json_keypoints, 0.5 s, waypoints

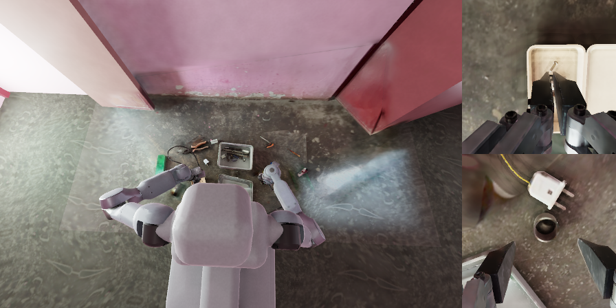R 282 -250 70, 0 0 -100, -50 -87 0, 59. L 281 201 64, 6 -20 -98, -94 -33 0, 4. Camera 40 -36 1433, 30 2 -95, 4 -100 -1
{"right": {"points": [281.4, -250.3, 190.4, 301.3, -215.8, 70.6, 262.1, -284.1, 70.3]}, "left": {"points": [273.4, 224.1, 181.4, 269.6, 196.6, 64.0, 292.5, 204.6, 63.9]}}

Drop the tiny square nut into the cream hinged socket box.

{"right": {"points": [281.2, -250.5, 190.3, 300.8, -216.3, 70.5, 262.2, -283.7, 70.1]}, "left": {"points": [267.3, 227.1, 149.7, 257.6, 196.8, 32.5, 292.5, 209.5, 32.2]}}
